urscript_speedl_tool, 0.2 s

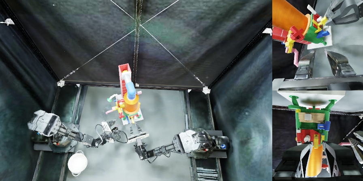R 24 1105 295, -30 15 94, -95 4 -31, 19. L -87 1112 304, 53 49 69, 28 67 -69, 32. Camera 1226, 4 90 44, 100 -4 0

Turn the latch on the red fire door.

speedl(in_tool([-0.007, 0.004, 0.007, -0.01, 0.00, 0.05]), a=5) # right
rq_move(178) # right
speedl(in_tool([0.000, 0.000, 0.000, 0.00, 0.00, 0.00]), a=5) # left
rq_move(122) # left
